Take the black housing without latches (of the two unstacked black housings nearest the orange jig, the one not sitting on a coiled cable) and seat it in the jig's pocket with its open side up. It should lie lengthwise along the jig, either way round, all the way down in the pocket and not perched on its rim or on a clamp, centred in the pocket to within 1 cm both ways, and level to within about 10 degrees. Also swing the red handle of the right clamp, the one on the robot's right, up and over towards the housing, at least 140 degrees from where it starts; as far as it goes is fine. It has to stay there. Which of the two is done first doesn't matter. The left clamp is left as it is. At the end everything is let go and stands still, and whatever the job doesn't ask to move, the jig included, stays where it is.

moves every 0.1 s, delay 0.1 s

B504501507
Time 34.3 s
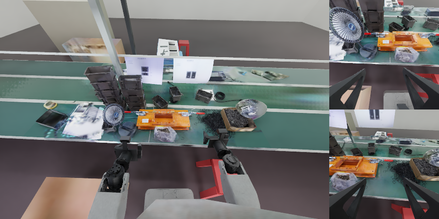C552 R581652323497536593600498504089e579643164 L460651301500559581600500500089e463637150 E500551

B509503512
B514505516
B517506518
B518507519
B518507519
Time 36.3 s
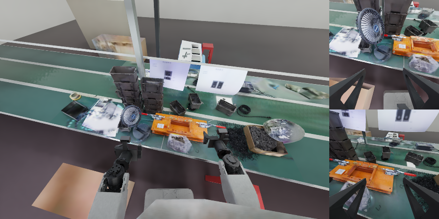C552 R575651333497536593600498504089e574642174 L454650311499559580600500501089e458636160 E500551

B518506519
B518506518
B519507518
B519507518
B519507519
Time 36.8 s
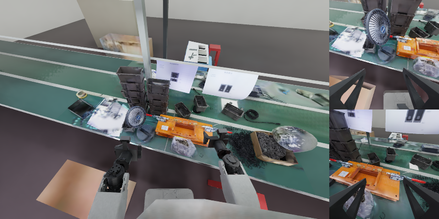C552 R574654327497536593600498504089e574645168 L454653304499559580600500501089e458638153 E500551

B519507519
B518506519
B518506519
B518506519
B519507518
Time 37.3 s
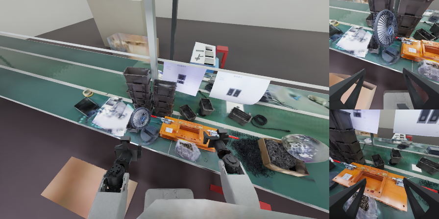C551 R572653325498536593600498503089e569643166 L450652304500559580600500500089e453637153 E500551

B519507518
B514505513
B509503507
B505502503
hold
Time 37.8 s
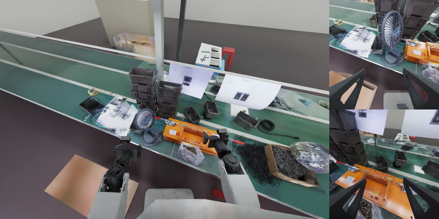C552 R572652323498536593600498503089e568643164 L450651302500559580600500499089e453637151 E500551

hold
hold
hold
R498504508498499499472
R495509516495498499472
R490518534491495498461
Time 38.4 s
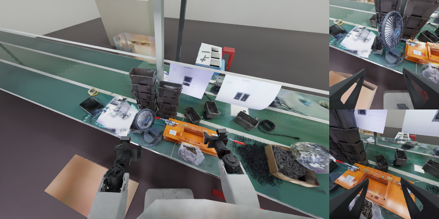C552 R571655323498539592600498503068e569644166 L450651302500559580600500499089e453637151 E500551

R486520549489493496477
R485525558487492495490e519518574
R485527564485492495500e520515583
R483531568483491495500e519510591
R481535573481490494500e519505600
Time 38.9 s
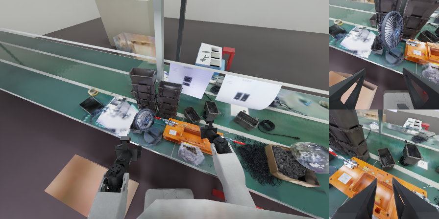C552 R565666341491556582599496514037e574650189 L450651302500559580600500499089e453637151 E500551

R480537579479489493500e518499609
R480540585478488493500e517491619
R479543591476488492500e519482627
R479545597474487491500e518462638
R481544596474488491500e524451641
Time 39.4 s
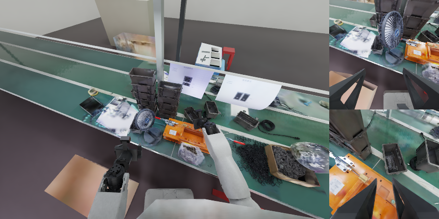C552 R557679360486571569596494526037e579650216 L450651302500559581600500499089e453636151 E500551

R484544596474488491500e530440647 L500498499
R491540587476490491500e530441637 L500497500
R499537579478492490500e524443625
R508529566481494491500e520449605
R514520555485496492500e516455586
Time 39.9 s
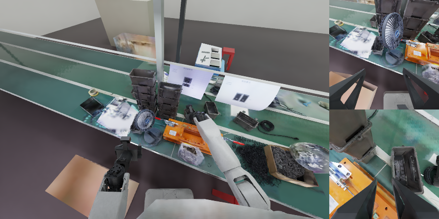C551 R553692382481581555593497537037e589646247 L456654309500559581600500499089e458638157 E500551

R518511545489498493500e513462567
R519503534493500494500e510471548
R517497523496501496500e507480530
R511492513
R503494504
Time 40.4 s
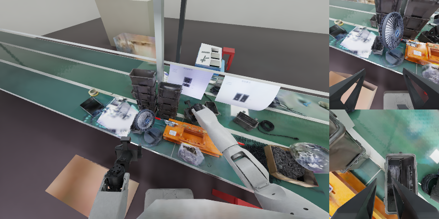C551 R557695396485588545592496539037e592637266 L456655309500559581600500500089e458638157 E500551

R499502497
R500503497 L500498500
R500501498 L500498500
L500498499
L500498500
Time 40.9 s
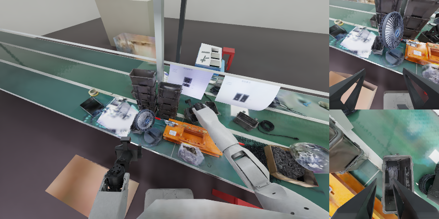C551 R558695396485588545592495539037e593636267 L456655308500559581600500500089e458638157 E500551

R500498500 L500498500
R500498500 L500497500
R500498500 L500498500
R500498500 L500498500
R500498500 L500498500
L500498500
L500498500
R499501501 L500498500
R498504502 L500498500
R498511504501500500500 L500498500
R496516505501499501500 L500498500
R496517503 L500498500
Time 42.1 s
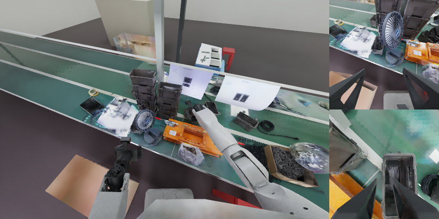C551 R558699396485588545592495539037e592636267 L456655308500559581600500500089e458638157 E500551

R498513503 L500498500
R499504505
R499500505502500501500
R499498503502500501463e504495503 L500498500
R499498501500500500463e505495503
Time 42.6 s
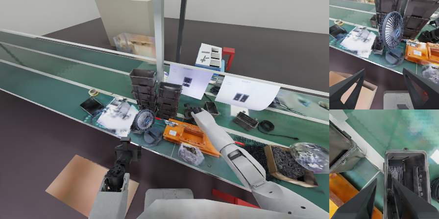C551 R556707396484588545592496540029e590636268 L456655308500559581600500500089e458638157 E500551

R501496502500500500478
R500495502500500501492
R500495502500500500492 L500498500
R500496502500500500492 L500498500
R500496502 L500498500
R501495502
R500496502
R501497501
R500497501
R500497501
